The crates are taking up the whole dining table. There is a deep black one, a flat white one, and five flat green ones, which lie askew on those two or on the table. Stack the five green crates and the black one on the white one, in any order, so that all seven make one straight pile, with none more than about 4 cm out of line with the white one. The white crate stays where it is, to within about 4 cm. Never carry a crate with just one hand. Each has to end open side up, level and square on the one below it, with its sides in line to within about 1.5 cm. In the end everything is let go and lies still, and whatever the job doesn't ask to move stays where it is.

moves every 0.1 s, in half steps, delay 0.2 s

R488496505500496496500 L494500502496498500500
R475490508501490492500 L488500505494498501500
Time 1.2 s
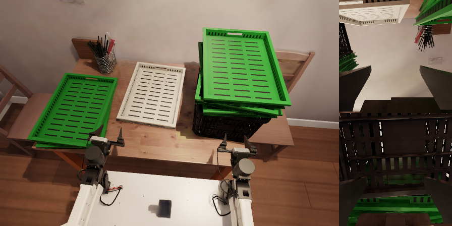C557 R583703354508504600400496508088 L436707365515509598402493516088

R459482514503484486500 L479496510490496503500
R451474516504482482500 L477486512490496503500
R441472517506480479500 L473474516492496503500
R437470519508480477500 L470470521492498505500
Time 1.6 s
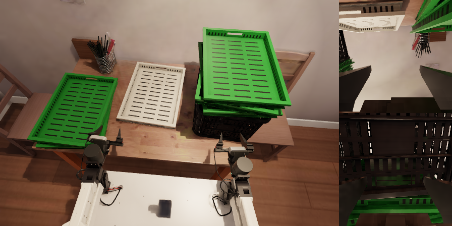C557 R575703357497505600400503497088 L432711366511519598401494513088

R433470518508478477500 L466472521490498505500
R433470518510478477500 L466472523490498505500
R431474516510480477500 L466474523490498505494
R429478514510480477500 L464476525490500505494
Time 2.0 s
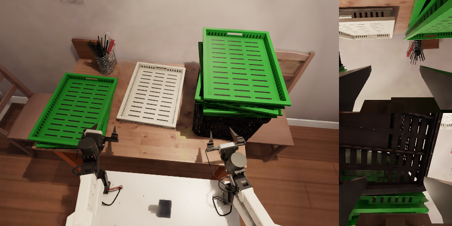C557 R562699360482505598403518482088 L425710369507529595401495509088

R429478512512482479493 L462476525490500505492
R429480510512482479493 L460480523490500505495
R429482510512482481492 L458480524490500505494
R428486508512482481500 L458482526490500505500
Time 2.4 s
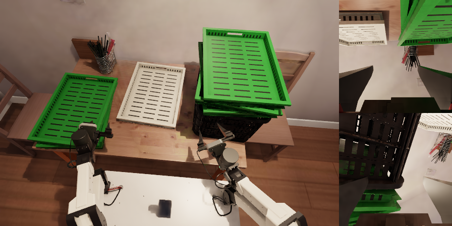C557 R548698362469504595411533469082 L418710373505538592400495507079

R426488506512482481495 L456482526492502505494
R426490506512484481500 L456484526492502505500
R426492504515484483495 L454484526492502505494
R426496504515484483500 L454484526492502503500
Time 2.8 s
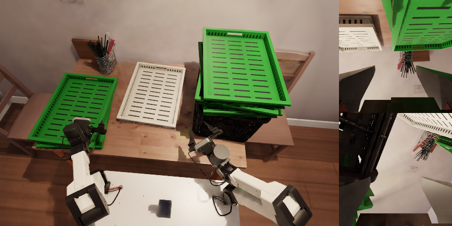C557 R533697363457504590421546460076 L409710377503546589400495506072

R426496502515484483495 L452486524492504503494
R426496502515486483500 L452488524492504503500
R426500500515486485495 L452490524494504502494
R428504500513486485500 L450490524494504502500
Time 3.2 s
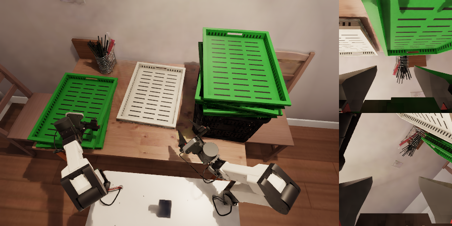C557 R519698363447503585432558456070 L401711380503553585400495506065

R428506498513486487495 L450490524494504502495
R425506496515486487500 L450490522494504502500
R423508496515486487500 L450490522494504502494
R425508496515486487500 L450492522494504502500
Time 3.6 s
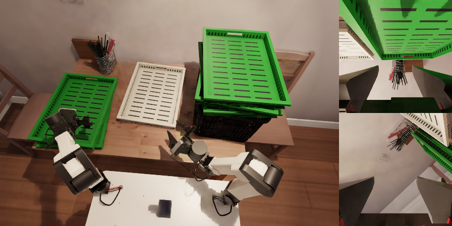C557 R505700363440503580443568454065 L391712383503558581400496507059

R425512496515486487495 L450494522496504502494
R425514494515486487495 L450496522496504500500
R423516492515486487494 L450494522496504500495
R425516492515486487500 L448494520496504500500
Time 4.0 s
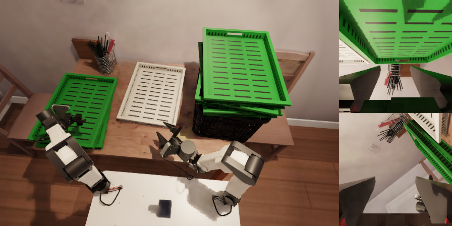C557 R491703363433502574454577456060 L382713386504562578400497507052

R425520494515486487500 L450496520496506500495
R425520494515486489500 L450498520496506500500
R425522492515486489495 L450498520496506500495
R425524490515486489495 L450500520496504500500
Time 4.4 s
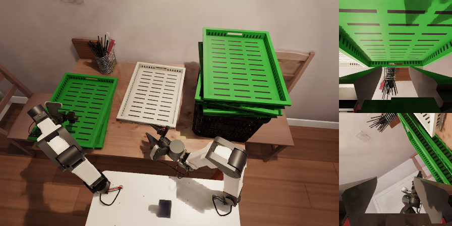C557 R477706362427501568464585460057 L373715389505566575400498508047

R425526490515486489500 L450500520496504500500
R427528492515486489500 L450502520496504500500
R427528492515488489500 L449502518496504500500
R427530490515488487500 L449502518496504500500
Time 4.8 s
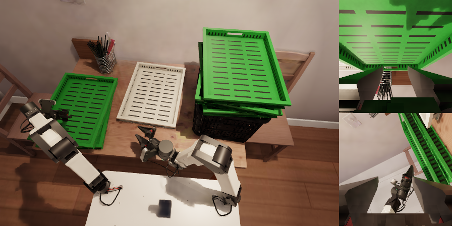C557 R463710361421500562473590466053 L364716392506569572400499509044

R427534488515488487500 L449504518496504500500
R427538490515486487500 L449504518496504500500
R427540490515486487500 L449506516496504500500
R429540490515488487500 L449506516496504500500
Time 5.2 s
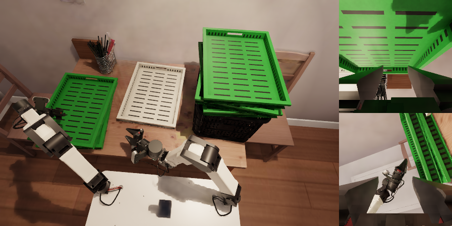C557 R449713360417499556481595475053 L355719395507572569401500511044

R429540488515488487500 L449508514496504500500
R429542488515488487500 L449510514496502500500
R429544486515486487500 L449510514496502500500
R433546486515486487500 L451510514496502500500
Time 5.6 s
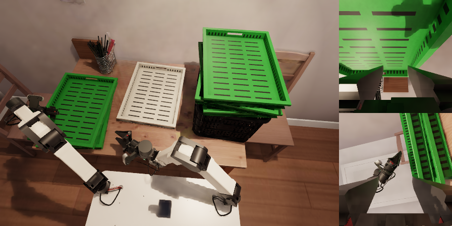C557 R436718359413498549489598484053 L346721398508574567401500512044

R457536488509490489500 L467506509
R465534489507492491500 L472506506496502500500
R463530491507494493500 L470506507
R463534489507494491500 L470508507
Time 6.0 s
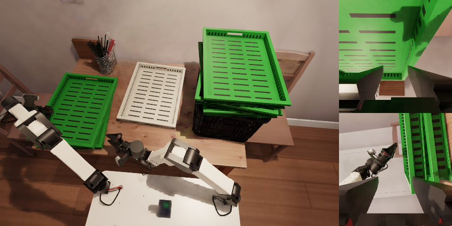C557 R426722358410499543494599491053 L339723400509575565401501512044

R469532489505494492500 L474506504
R475528492505494494500 L480502506
R481528494503494494500 L482502506498502500500
R483528491501496494500 L484502505
